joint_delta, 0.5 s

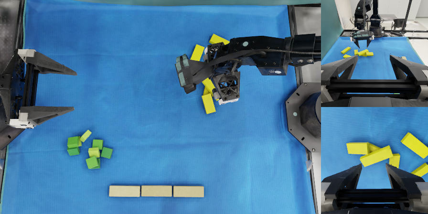R joints -14 3 32 0 55 -27, 85 -160 78, 1 0 -100, 97 23 1, 49. L joints 0 -54 70 -1 -11 0, 0 181 278, 0 -99 -10, -100 -1 1, 68. Camera -158 8 801, 23 -2 -97, 0 -100 2

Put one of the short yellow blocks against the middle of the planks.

R398504498501498378501 L500500500500500500501
